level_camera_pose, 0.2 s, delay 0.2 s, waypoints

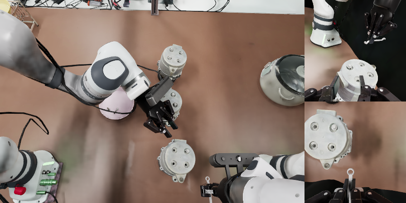R 192 587 -54, -13 99 1, 99 13 0, 7. L 77 590 126, 60 45 -66, -56 -36 -75, 41. Camera 838, 2 93 37, 100 -2 0
R548647237487599501599513500007 L519647282560545434444464425041

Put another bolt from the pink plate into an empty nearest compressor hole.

R548647236486599501599514500000 L497658296534573441491440421041
